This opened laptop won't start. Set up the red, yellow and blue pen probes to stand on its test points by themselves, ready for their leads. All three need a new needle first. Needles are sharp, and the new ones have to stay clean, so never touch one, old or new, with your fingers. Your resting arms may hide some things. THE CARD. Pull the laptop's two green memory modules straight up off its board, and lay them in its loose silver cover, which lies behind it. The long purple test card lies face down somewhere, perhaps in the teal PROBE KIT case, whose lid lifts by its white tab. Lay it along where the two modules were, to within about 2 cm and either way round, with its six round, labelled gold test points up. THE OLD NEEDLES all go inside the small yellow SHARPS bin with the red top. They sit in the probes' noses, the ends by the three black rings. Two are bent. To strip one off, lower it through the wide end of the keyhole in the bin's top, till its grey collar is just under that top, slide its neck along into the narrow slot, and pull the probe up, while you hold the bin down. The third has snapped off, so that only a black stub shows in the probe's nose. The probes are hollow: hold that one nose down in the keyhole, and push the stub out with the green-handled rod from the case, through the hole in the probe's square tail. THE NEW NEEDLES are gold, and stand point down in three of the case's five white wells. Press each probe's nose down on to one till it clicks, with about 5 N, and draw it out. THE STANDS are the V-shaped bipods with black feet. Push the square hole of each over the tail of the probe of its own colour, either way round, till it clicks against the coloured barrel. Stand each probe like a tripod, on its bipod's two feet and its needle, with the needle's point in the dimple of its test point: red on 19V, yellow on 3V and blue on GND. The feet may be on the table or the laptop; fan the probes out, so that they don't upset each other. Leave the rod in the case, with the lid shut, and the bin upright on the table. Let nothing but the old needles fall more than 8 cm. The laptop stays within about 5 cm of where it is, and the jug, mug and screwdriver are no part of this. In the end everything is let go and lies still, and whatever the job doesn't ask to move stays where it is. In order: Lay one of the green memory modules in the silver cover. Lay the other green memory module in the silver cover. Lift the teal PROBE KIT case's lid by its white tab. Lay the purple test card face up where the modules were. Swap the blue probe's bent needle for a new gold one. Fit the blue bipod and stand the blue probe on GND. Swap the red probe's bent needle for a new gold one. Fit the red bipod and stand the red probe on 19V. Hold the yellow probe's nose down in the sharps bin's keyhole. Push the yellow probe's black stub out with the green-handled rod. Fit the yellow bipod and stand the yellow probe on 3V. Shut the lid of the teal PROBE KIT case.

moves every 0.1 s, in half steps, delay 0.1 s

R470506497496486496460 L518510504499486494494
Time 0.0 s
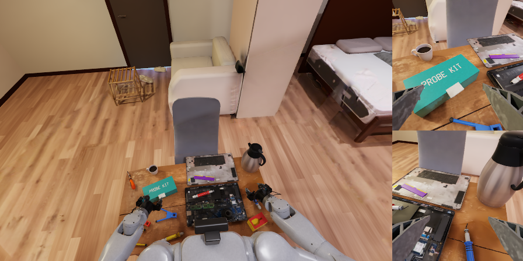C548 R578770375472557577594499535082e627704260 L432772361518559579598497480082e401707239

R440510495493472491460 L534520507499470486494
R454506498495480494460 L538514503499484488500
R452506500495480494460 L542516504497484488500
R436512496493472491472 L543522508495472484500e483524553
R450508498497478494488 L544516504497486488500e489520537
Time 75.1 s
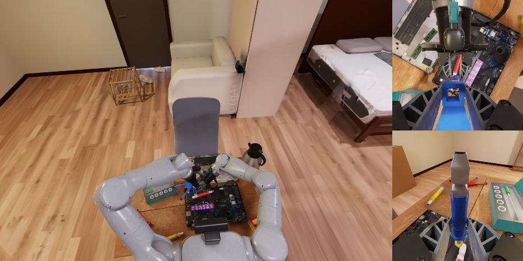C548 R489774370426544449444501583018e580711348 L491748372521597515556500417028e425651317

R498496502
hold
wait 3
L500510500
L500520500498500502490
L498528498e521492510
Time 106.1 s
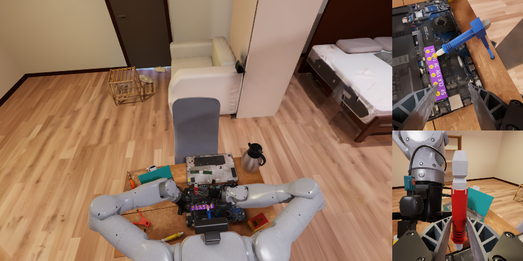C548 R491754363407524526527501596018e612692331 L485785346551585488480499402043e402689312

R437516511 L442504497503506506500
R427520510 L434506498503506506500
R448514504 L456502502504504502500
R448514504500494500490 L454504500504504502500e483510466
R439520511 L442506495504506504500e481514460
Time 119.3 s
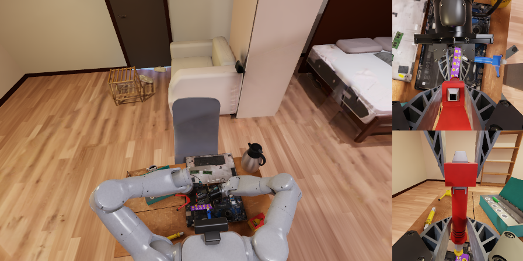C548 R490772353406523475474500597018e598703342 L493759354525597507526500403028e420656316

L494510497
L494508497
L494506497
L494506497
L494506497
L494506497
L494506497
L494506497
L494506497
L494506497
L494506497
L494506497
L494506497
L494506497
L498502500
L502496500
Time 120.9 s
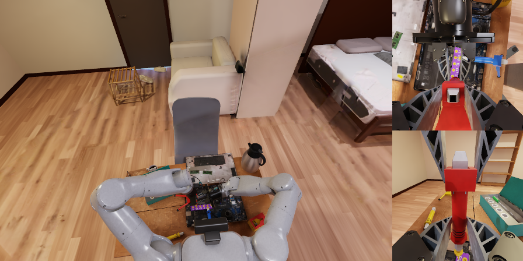C548 R491773353406523475474500597018e598703342 L493760354525596507526500403028e422655316

L500498500498500504517
L500500500498502502517
L500502498500500500514
R504508500
R504508500 L500500496
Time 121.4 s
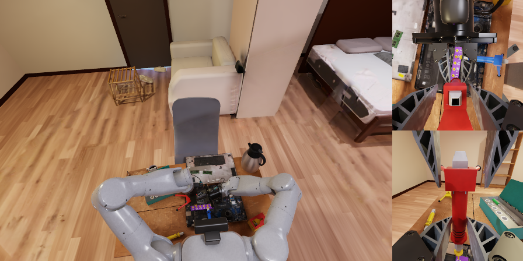C548 R490772353406522475474500597018e598703342 L493760354524597507526501403043e423654316

R504506500
R502504502
L500470500
L500440500
L504432504
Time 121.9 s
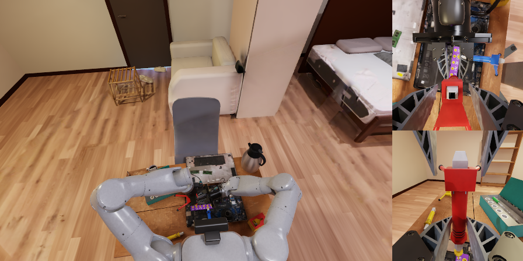C548 R490772353406523475474500597018e598702342 L493756353524597506526499403043e422653314

R500502500503502484490 L474462498506512501492
R498504500507502468490 L443488487510526503492e464494447
R496494500511500471490 L434516478510526503495e458506450
R496494500510500475490 L439530481510522503500
R496498498506500476490 L446536477508520501500
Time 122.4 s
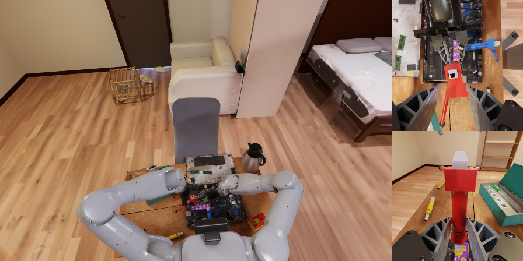C548 R490774353412542478476501597018e598696342 L482752352523597509509507401036e415651304

R492500499506500476490 L446536479508522501500
R488502499508502475490 L444538477508524503500
R488500497508500479490 L450534480506520503500
R486502495506498476490 L450532480506520503500e463532463
R484508497506500472490 L443534481510524503500e462536455
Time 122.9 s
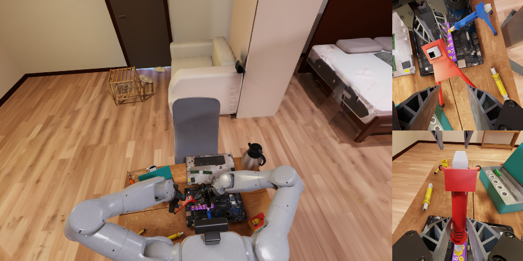C548 R489776353424562482478501598018e595687344 L468761347523597512486515402036e407656295

R480502496506500478490 L457530482508520499500
R478506494506498478490 L455530482506520501500
R476512496508500473490 L447536481510526503500
R476508494506498478490 L459528482506520503500
R471510491506498476490 L459526482508520501500
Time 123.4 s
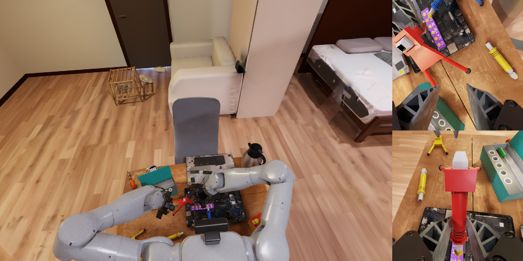C548 R485779353440579487480500598018e584681348 L456770343524596515464523409036e400661286

R468520497509500469490 L447532485512528503500
R468510493506498480490 L463526487506516503500
R464516495506498478490 L461524489508518503500
R460526499507502466490 L451532486512530503500
R457546490506498472490 L445536481512530505500
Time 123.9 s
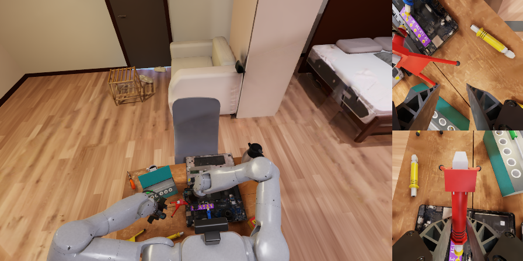C548 R479784353461592493482500598018e568679351 L445777339526595518444529423036e399662280

R469564491504496478490 L451532482512530505500
R489554491501500484490 L467522487506518503500
R501528494 L467522487508520503500
R516516499 L463528485512530503500
R524516504 L460532478512532505500e503496510
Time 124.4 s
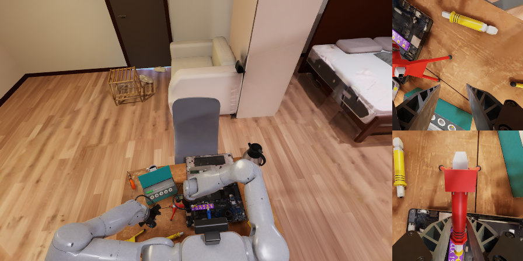C548 R475794353474597496481499598018e553684352 L436784336528594521425535443036e400661279

R526514504 L464530481512532505500e503498514
R516510501 L468530477512532505500
R506504499 L472528479512532505500
L480528478512532503500
L484526481512534503500
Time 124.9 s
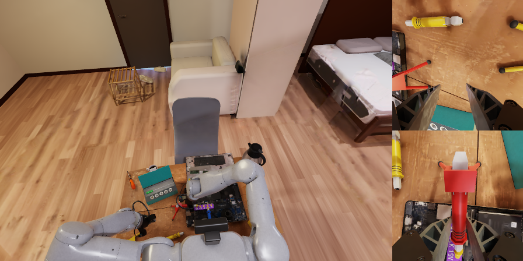C548 R478796354474597496482499598018e555684352 L428791331531592523410536475036e399662281

L488524479512534503500e500506522
L492522481512532503500e502504526
L494522477512534505500
L500520482514534505500
L506520480512534505500
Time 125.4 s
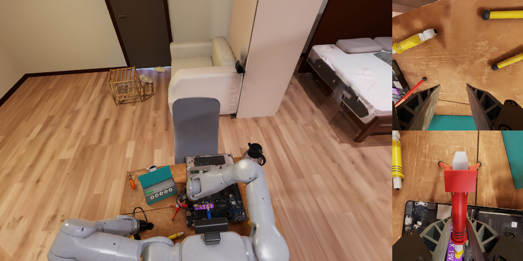C548 R478796353474597496482499598018e556684352 L426797327535591524406534510036e399664284

L510518481512534503500
L514514483512534503500e502508524
L515514483512534503500e504506528
L520512480512534503500
L524512482514534503500
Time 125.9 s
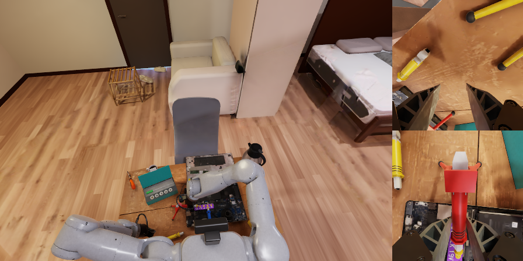C548 R478796353474597496482500598018e556684352 L430801322539589522414527543036e398667288

L530510482514534503500
L534508483512534503500e504506524
L538506483512534503500e506506529
L540506481512536503500
L542504482512536503500
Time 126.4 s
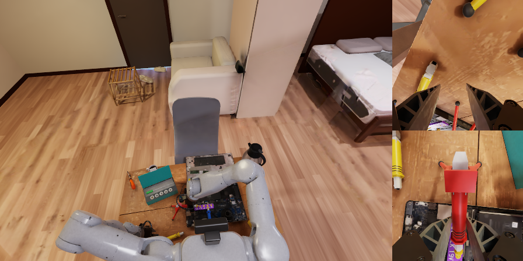C548 R478796353474597496482500598018e556684352 L437803318543588520432517571036e398669292

L544502484514534503500
L541502485512532503500
L537502487508526501500e506506525
L531500491508520501500e506506525
L517500491504512500500
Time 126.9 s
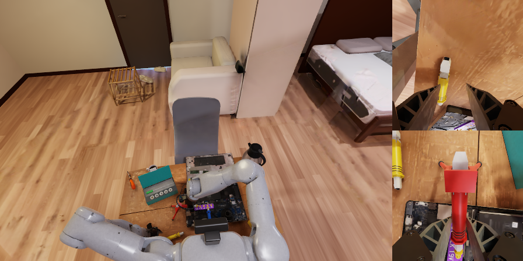C548 R478796353474597496482500598018e556684352 L446804315545587517454506589036e399671296

L515500493502510500500
L514500495504512500500
L516500495504512500500
L514500495504510502500
L514500497504508500500
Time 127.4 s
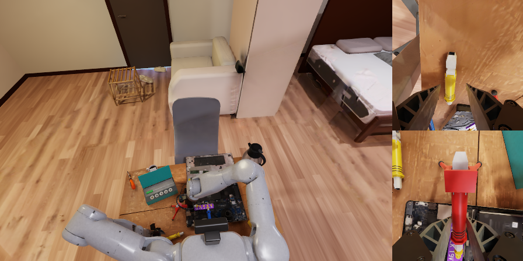C548 R478796353474597496482500598018e556684352 L450804313546587516463503593036e399672298

L512500497502508500500
L512500497502508500500
L510498497502506500500
L506498499
hold
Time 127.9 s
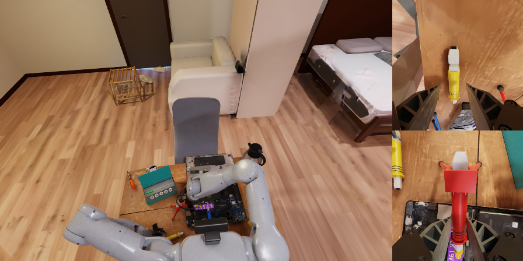C548 R478796353474597496482500598018e556684352 L452804313546587515469501595036e399673298

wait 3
L500516500
R500502500500500502490 L500528500
L500528500
R502504500 L500522500
L500518500
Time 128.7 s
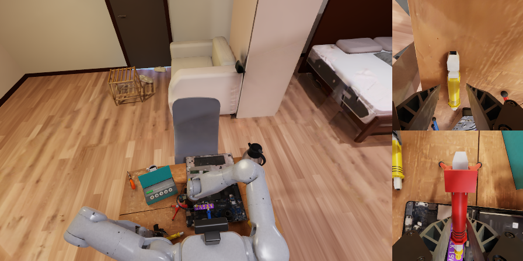C548 R478796353474596495482500598018e556685352 L453808313546587515469500595036e397678298

R500502500500500502490 L498516500
L500514500
R502502502 L498512500e499512506
L498510500e501508508
R502506500499500506490 L498506500
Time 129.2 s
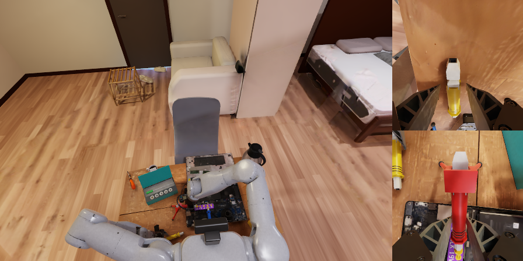C548 R478796353473596495482500598018e556685353 L453811313547587515469500595036e396681297

R502508500497500510490
R504506500
R506506501
R506506501500500498515 L498500502502500500464
R506506501500500498515 L498500502502500500464
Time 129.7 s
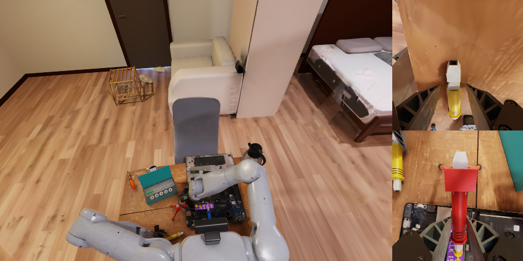C548 R478797353469595494481500598019e558686353 L453812313547587515469500595028e396682298

R504504500500500498512 L498500500500500500479
L500500500500500500483
L500500500500500500483
L500500500500500500483
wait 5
R502454500 L500476500
R502410500 L500450500
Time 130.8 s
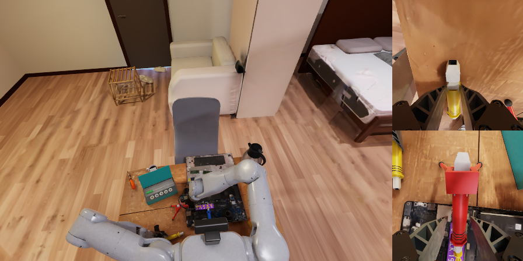C548 R479796353470595494481500598032e559685353 L452811313546587515469500595017e397681298

R490402499501502510500 L497448506497492506490
R483420490500506518500 L491462509497484510490
R483434483500506518500 L493468507497482510490
R478436478500508524500 L491478509495478512490e519466512
R472436476497510532500 L489484511493474513490e517474514
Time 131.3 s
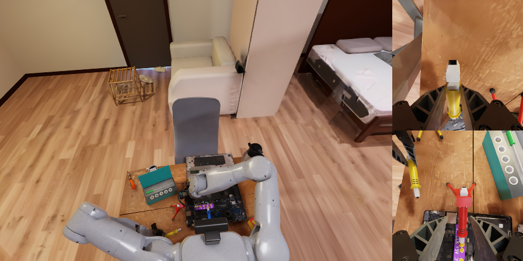C548 R475776350459591496485498599032e568676350 L450802314538591518457501590017e401669299

R484456481496508524500 L493490507495482510490
R485462483498510526500 L495490510495480510490
R480456478497512534500 L489490511491470515490
R484458477495512536500 L493486515489470515490
R487466483495514536500 L495486516489470513490
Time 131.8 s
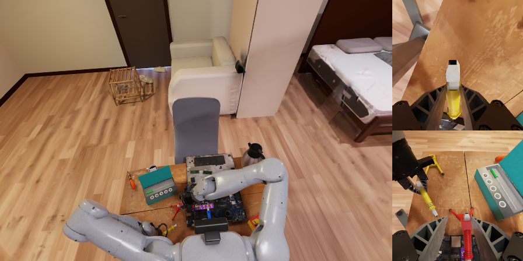C548 R469763345436576499494496600032e580679348 L446800316521596517436501577018e403665300

R491476485495514538500 L492486517489470511490
R495484488495512538500 L495484516489468511490e509490509
R501496492493514536500 L494484520489468511490e511490513
R503500494493514536500 L495486514485472511490
R505506492494508520500 L494486518485470509490
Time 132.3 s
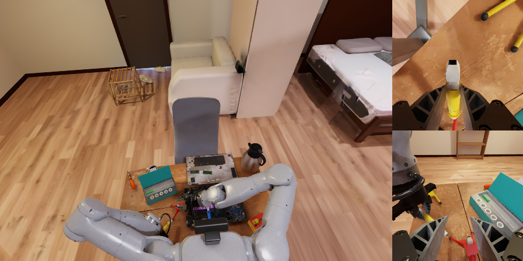C548 R466756343413549506506498600032e591688346 L443797319506600508415501553018e404663300

R506510495496504504500 L494484520485470509490
L494484520485470509490
L494484520483470507490
L494482518484468505490
L494482520483468507490
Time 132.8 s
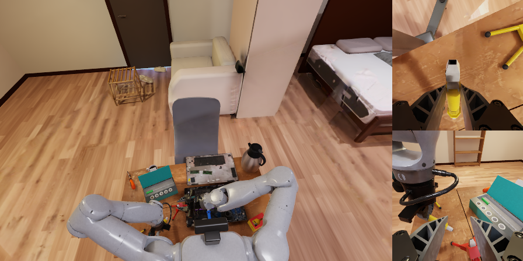C548 R466757343411545508509500600032e593692345 L441793321499600491403501525018e406663303

L496482520482470504490
L496480520484470503490
L498480520484468503490
L500480518482470502490
L500478518482470500490
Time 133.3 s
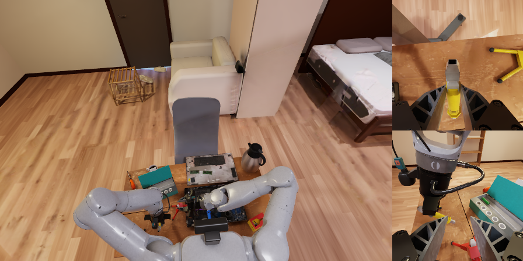C548 R466757343411545508509500600032e593693345 L441787325503596474400501494018e411660308

L500476518482468498490
L502476518482468498490
L503478516482468498490
L503476516482468496490
L505474516482468494490
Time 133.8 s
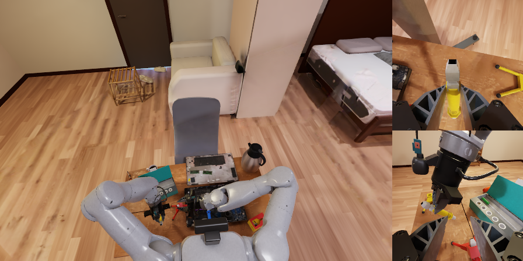C548 R466757343411545508509500600032e593693345 L444781328517590460407501463018e417657313

L507474517483468492490e505504508
L507474515483470492490e500506504
L513474515485468491490
L513472515485468491490
L511472513485468489490e487508493
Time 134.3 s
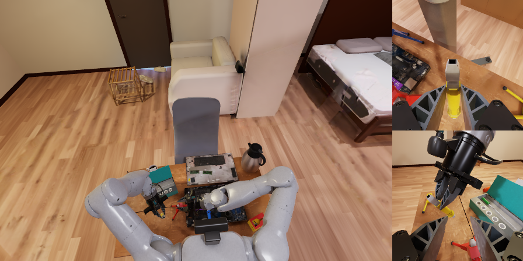C548 R466757343411545508509500600032e593693345 L447773332538581455422501437018e418657315

L513472515487468489490e471516483
L521470516487466485490
L521466518489468485490
L517468515489468485490e459518464
L519466516489466485490e444528451
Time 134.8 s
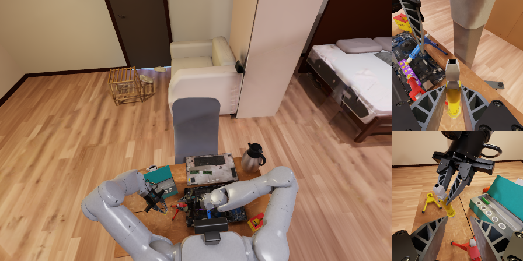C548 R466757343411545508509500600032e593693345 L452765336560569460445500417018e415659313

L526462520494464479490
L527462518494468479490
L523466512493470483490
L519472510495476486490e462524449
L517476508497480488490e462528451
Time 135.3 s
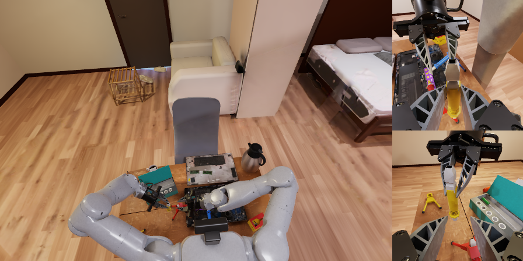C548 R466757343411545508509500600032e593693345 L458756341579556476472500404018e406663303

L512484505499488492490
L510486505499492494490
L510486505499490494490
L510488503499490494490
L510490503499492494490
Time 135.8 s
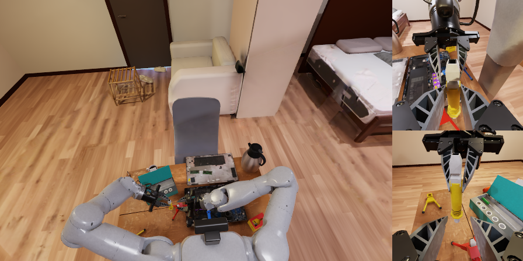C548 R466757343411545508509500600032e593693345 L460752342585550485483500401018e401666296

L508490503499492494490e489510483
L508490503499492494490e490510481
L508490503499492494490
L508492503498494496490
L504496500
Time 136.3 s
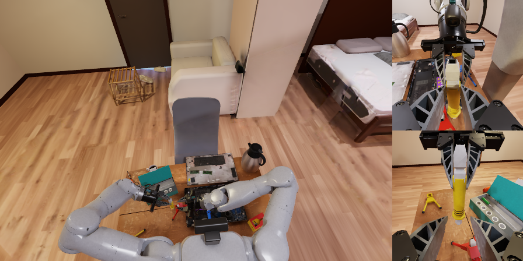C548 R466757343411545508509500600032e593693345 L462750343588546491490499400018e399667292

hold
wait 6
R488500501
R478498502
R474498500
R478500500
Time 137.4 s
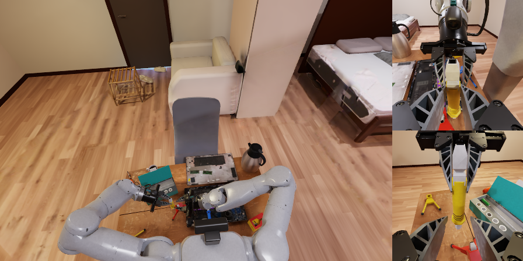C548 R464757343411545508509500600032e591693346 L462749343589545491491499400018e399668292

R482500500
R486500501498498498500
R488500501
R488498501
R486498501
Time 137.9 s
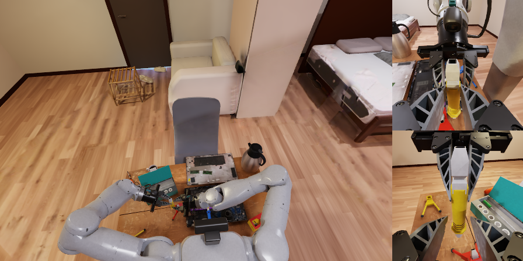C548 R460757343411546507509501600032e587693348 L462749343589545491491499400018e399668292

R488500499
R494500499500500500468
R498500500500500500468
R498500500500500500482
R498500500500500500483
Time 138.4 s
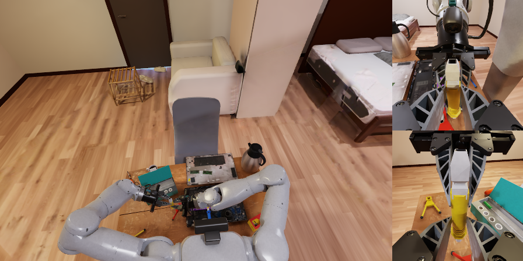C548 R459757343411546507508501600018e586694348 L462750343589545491491499400018e399668292

R500500500500500500483
hold
hold
hold
hold
L502500500502500500517
L502500500502500500517
L500500498500500500513
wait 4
L472494502
L446488503
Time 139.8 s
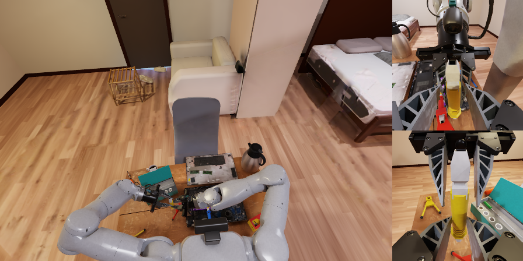C548 R459757343411546507509501600018e587694348 L461749343589545491490499400033e399668291

R528502498498506504490 L436500517504496504489
R558506497497512508490 L442516521507494509489
R576512499495516510490 L444524519509494511494
R556508501495512508490 L459518513505496508500
R556510501495512506490 L463526515505494508500
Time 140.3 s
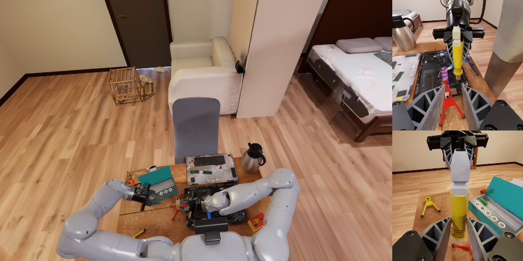C548 R469758342409541512515503599018e596696343 L447751346586551495493503400023e398669289

R566510498495514506490 L458540518507492513500
R577514497495516506490 L454548520507490515500
R554510501498512504490 L469534513505492508500e491520489
R556512499496512504490 L469534513505490508500e489524487
R565510496497512506490 L462540523507488511500
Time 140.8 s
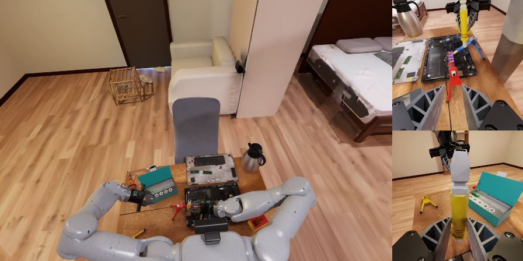C548 R483759341409536520524506597018e610697333 L438761350581559504499508400023e397672289

R577514497498516504490 L456544522505488512500
R556510499498512502490 L471532516503492508500
R554510499498512502490 L470534518501490508500
R565510496500512504490 L464542523503486510500e494524501
R577514497498514504490 L458548524503484510500e494526501
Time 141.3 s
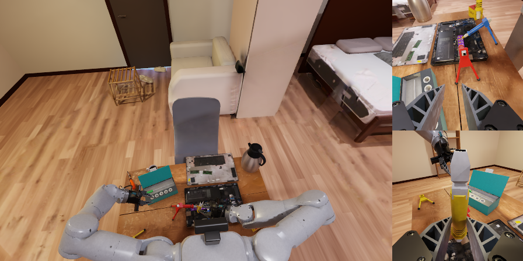C548 R498762339410533528532507594018e622698317 L429770355574566514508512401023e396675290

R556510503498512502490 L472532518501488506500
R556508505500512500490 L472534520499488508500
R564508498502510500490 L467542529499486508500
R576512501500516502490 L463548531497484508500
R558510505500514502490 L474536522497488506500
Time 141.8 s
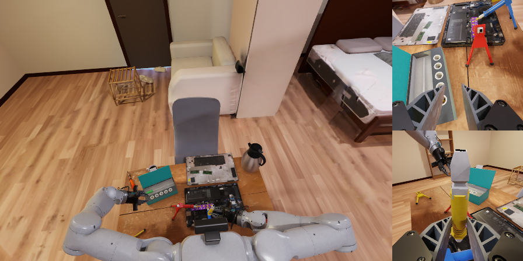C548 R514765337412532534539508592018e630698294 L420781361566571523519514403023e396680294

R558512503500512500490 L480534526495488506500
R566512498500510498490 L478536542494484505500
R578514501500516498490 L476542546491482507500
R560512503500512498490 L483532531494488505500e508524527
R558514499500510498490 L495526538492492503500e511526533
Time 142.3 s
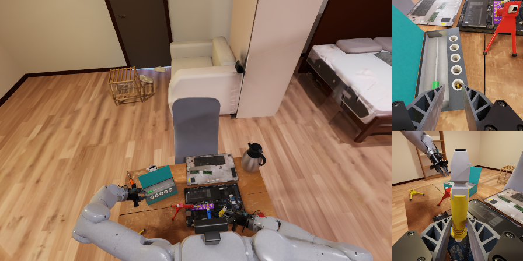C548 R529767336415532542546508588018e630698270 L414790370559576528532510406023e399684303

R566512498500510498490 L499524554490490501500
R579516497500514496490 L503526562490490503500
R556512499500510496490 L502522542492492503500
R557514495498508496490 L502510518
R567512494500508496490 L500504504
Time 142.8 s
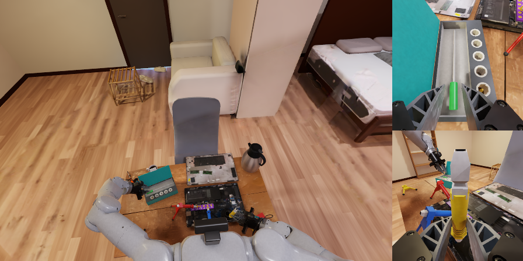C548 R544770335419534548552506585018e627695257 L414795381555579527540504408023e403690313

R579516495499512492490
R556512497499510494490
R554510497501508494490 L504498502
R565510494499508494490 L502498502
R575512492499510492490
